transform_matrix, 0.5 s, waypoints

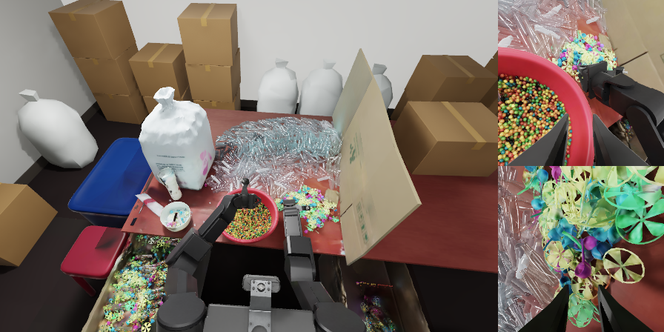R 665 -168 52, 66 -11 -74, -75 -13 -65, 28. L 565 18 249, 48 -66 -58, -41 -75 52, 23. Camera -87 17 1206, 67 4 -74, 6 -100 0
right matrix: 0.031 -0.752 0.659 0.665 -0.985 -0.133 -0.106 -0.168 0.167 -0.646 -0.745 0.052; gripper: 0.028
left matrix: 0.775 -0.413 0.478 0.565 0.009 -0.749 -0.663 0.018 0.632 0.518 -0.577 0.249; gripper: 0.023

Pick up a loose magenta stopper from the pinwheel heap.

right matrix: 0.031 -0.755 0.655 0.685 -0.985 -0.132 -0.106 -0.175 0.167 -0.642 -0.749 0.025; gripper: 0.027
left matrix: 0.775 -0.414 0.478 0.565 0.010 -0.748 -0.663 0.018 0.632 0.518 -0.576 0.249; gripper: 0.024
